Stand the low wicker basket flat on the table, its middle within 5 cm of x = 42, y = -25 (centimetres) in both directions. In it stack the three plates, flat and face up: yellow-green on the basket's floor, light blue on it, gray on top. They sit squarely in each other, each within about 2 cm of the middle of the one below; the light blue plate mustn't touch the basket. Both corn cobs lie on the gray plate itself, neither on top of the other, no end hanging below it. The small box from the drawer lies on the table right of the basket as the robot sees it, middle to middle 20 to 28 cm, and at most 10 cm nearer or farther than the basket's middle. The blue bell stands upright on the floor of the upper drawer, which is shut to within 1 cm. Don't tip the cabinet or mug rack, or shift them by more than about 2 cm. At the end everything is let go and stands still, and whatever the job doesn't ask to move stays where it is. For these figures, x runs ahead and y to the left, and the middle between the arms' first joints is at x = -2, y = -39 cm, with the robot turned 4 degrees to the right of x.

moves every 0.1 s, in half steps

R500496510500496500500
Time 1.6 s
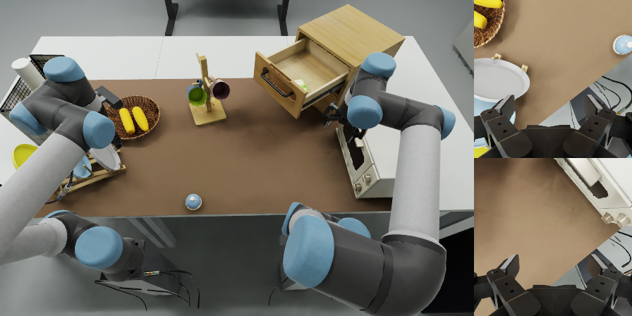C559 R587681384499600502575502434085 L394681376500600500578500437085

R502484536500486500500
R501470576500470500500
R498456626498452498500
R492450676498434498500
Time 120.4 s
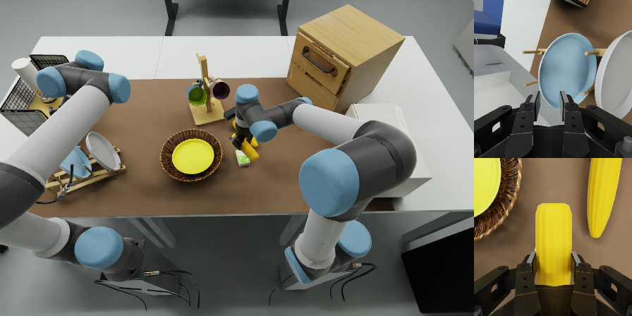C559 R508727403500600500580500560039 L348685389443576470568565535026

L476470490498500510500
L488484496
L494492498
L498496500
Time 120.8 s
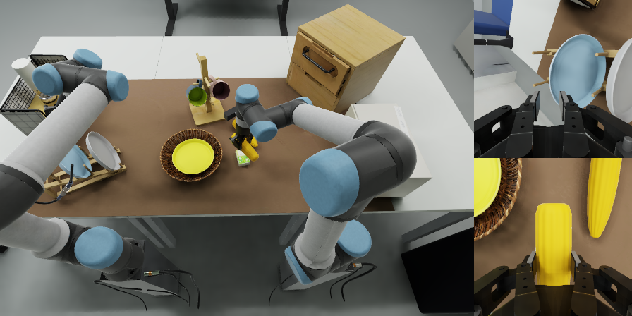C559 R508727403500600500580500560039 L345682388441574469566567534026

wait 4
L484522492
L454562475
L438584465
L444574469
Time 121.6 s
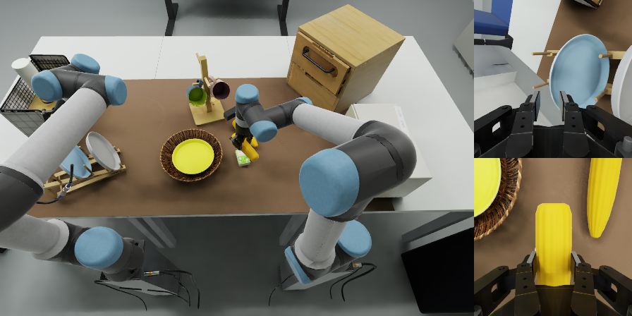C559 R508727403500600500580500560039 L341687386441574469566567535026

L460556475
L476534484
L488518492
L494510494
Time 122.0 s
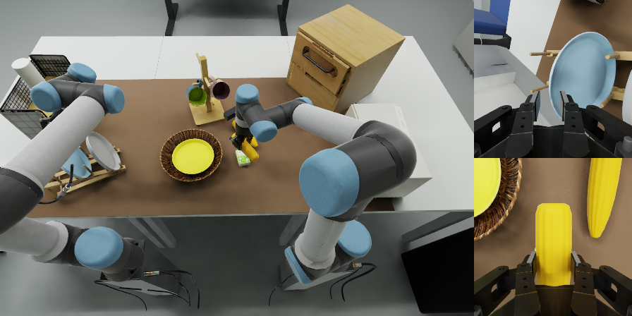C559 R508727403500600500580500560039 L338691384441574469566567535026

L498506496
L500504498
hold
hold
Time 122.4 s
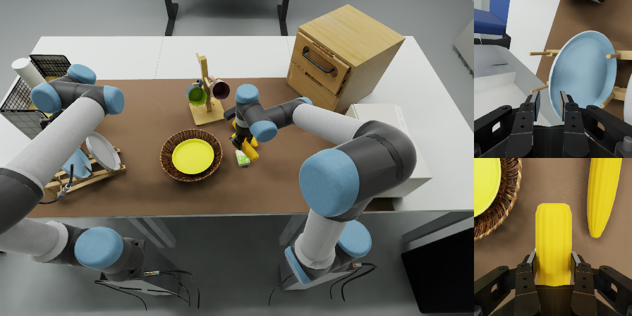C559 R508727403500600500580500560039 L337692383441574469566567534026

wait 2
L494510496
L486518494
L480526490
L474532488500500498500
L470534486
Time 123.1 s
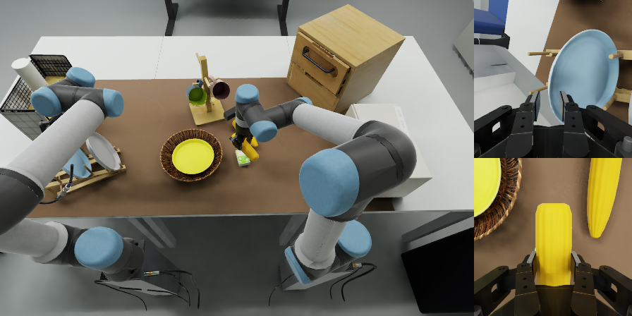C559 R508727403500600500580500560039 L336695382441575469566567534026

L470536486
L468538486
L468538486
L476530488
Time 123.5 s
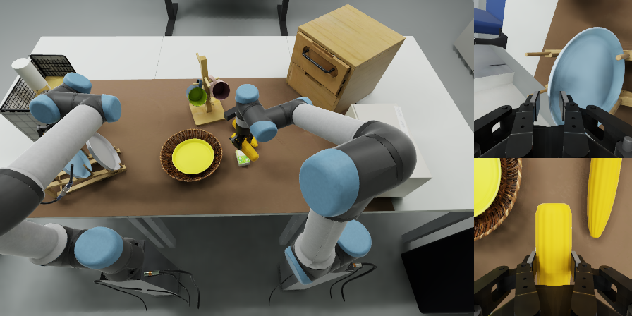C559 R508727403500600500580500560039 L332699381441575469567566534026

L486518494500500500475
L496506498500500500475
L500500500500500500475
hold
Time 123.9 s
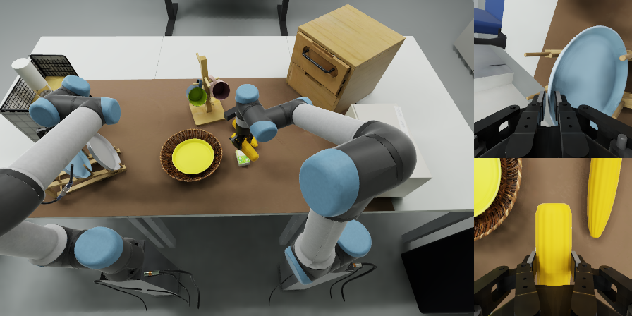C559 R508727403500600500580500560039 L331700380441575469567566534009

L502498502500500500488
L502498502500500500495
L498488500500500500495
L494476498500500500495
